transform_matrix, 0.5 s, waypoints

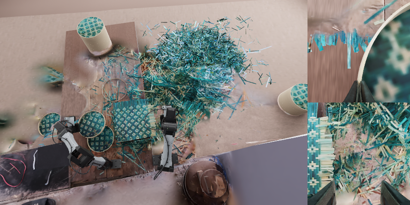R 274 -267 315, 50 2 -87, 4 -100 0, 49. L 323 468 124, 51 2 -86, 9 -100 2, 3. Camera -26 -201 1453, 34 1 -94, -8 -100 -5
right matrix: 0.868 0.037 0.496 0.274 0.033 -0.999 0.017 -0.267 0.496 0.002 -0.868 0.315; gripper: 0.049
left matrix: 0.856 0.086 0.510 0.323 0.086 -0.996 0.025 0.468 0.510 0.023 -0.860 0.124; gripper: 0.003

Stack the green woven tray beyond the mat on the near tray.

right matrix: 0.867 0.037 0.496 0.274 0.033 -0.999 0.017 -0.267 0.497 0.001 -0.868 0.314; gripper: 0.050
left matrix: 0.786 -0.251 0.566 0.257 -0.188 -0.968 -0.168 0.417 0.590 0.025 -0.807 0.079; gripper: 0.000
